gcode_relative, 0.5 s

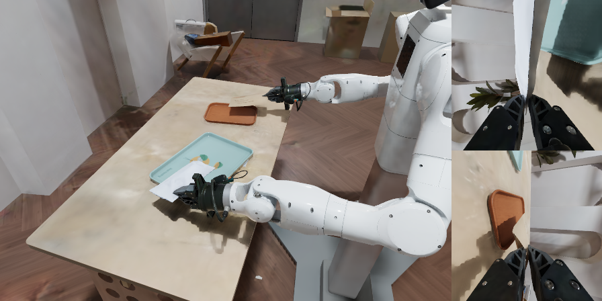R 464 -355 99, 97 2 -26, 26 1 97, 1. L 576 329 97, 97 2 -26, -26 -1 -97, 3. Camera 262 828 693, 25 -76 -61, -95 -31 0

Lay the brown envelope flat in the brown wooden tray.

T1 G91 G1 X45.2 Y24.4 Z0.3 A-0.1 B-0.1 C-0.6 S0.0
T2 G91 G1 X11.0 Y-64.0 Z-0.3 A-0.1 B0.1 C-0.1 S0.0
